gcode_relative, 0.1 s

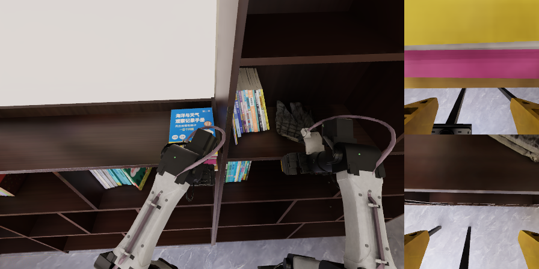R 278 -257 31, 49 1 -87, 3 -100 0, 94. L 258 102 17, 40 0 -92, -1 -100 0, 74. Camera -69 74 597, 66 -1 -75, -4 -100 -3

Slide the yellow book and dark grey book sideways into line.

T2 G91 G1 X5.4 Y-1.4 Z0.3 A-0.2 B-0.7 C-0.2 S75.1
